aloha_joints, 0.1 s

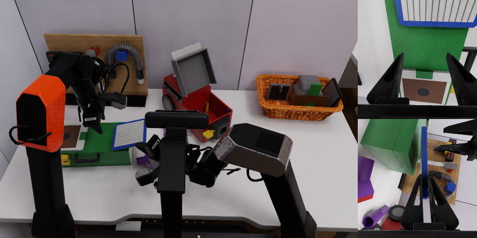R joints 65 118 -50 -53 -11 -98, 244 117 110, 52 83 -20, 0 24 97, 8. L joints -12 108 -107 79 -5 70, 301 252 136, 11 -14 -98, -99 -7 -10, 56. Camera -385 -19 859, 70 2 -71, 3 -100 0
[-0.218, 1.880, -1.860, 1.375, -0.086, 1.223, 0.60, 1.141, 2.060, -0.881, -0.928, -0.192, -1.717, 0.08]

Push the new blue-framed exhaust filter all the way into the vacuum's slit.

[-0.218, 1.880, -1.860, 1.375, -0.086, 1.223, 0.61, 1.146, 2.047, -0.881, -0.952, -0.196, -1.717, 0.00]
